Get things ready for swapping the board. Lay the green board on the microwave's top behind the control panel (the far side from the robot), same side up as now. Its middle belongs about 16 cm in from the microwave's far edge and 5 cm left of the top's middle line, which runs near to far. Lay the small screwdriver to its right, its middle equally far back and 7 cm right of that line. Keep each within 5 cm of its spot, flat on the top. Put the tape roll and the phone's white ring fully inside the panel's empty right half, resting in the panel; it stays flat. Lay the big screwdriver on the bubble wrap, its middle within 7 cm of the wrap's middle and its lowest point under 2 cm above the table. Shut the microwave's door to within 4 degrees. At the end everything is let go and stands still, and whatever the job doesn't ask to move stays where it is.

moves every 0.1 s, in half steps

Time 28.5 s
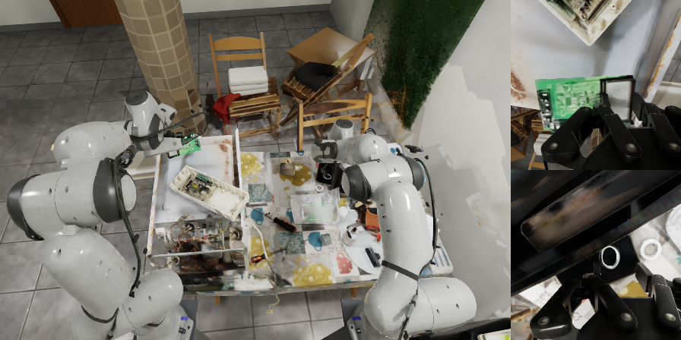C556 R589814458500600499430499429054e588680362 L412740435503598519403508476037e413623317

R500506500 L494574477
R499504498 L497558475
L497544475
L494524477
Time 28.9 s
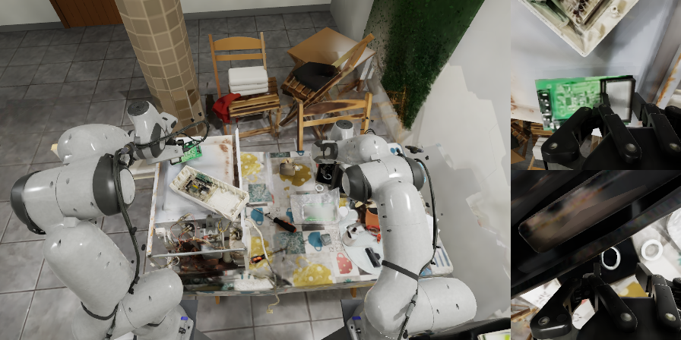C556 R589815458500600499430499429054e588681362 L413749434505598519403510476037e411625321

L493512480
L495506482
L495504482
L495502482498502501515
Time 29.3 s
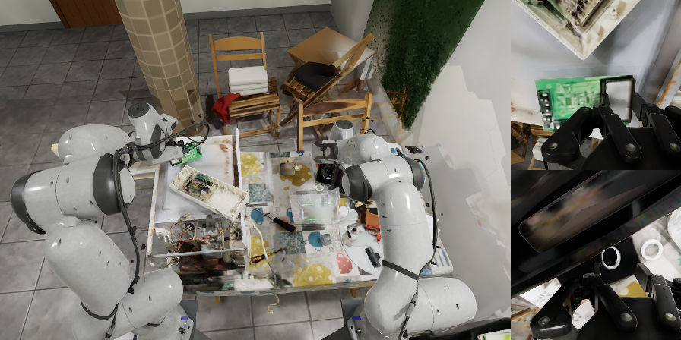C556 R588815458500600499430499429054e588681362 L412749434505598519403510476037e411625321

L496502483498502501515
L496498488500500500515
L499494488500500500510
L500482490
